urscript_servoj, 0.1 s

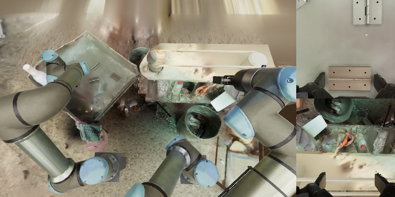R joints 45 -128 110 -95 -69 -40, 375 -311 907, 49 1 -87, -1 100 0, 87. L joints 106 -56 97 -132 -90 -90, 572 560 478, 0 0 -100, -96 -28 0, 88. Camera 77 0 1461, 35 2 -94, 2 -100 -1
servoj([0.7918, -2.2293, 1.9272, -1.6615, -1.2130, -0.7065]) # right
rq_move(2) # right
servoj([1.8499, -0.9819, 1.7001, -2.3032, -1.5734, -1.5672]) # left
rq_move(0) # left

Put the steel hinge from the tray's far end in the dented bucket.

rq_move(120) # right
servoj([1.8482, -0.9798, 1.7019, -2.3067, -1.5735, -1.5692]) # left
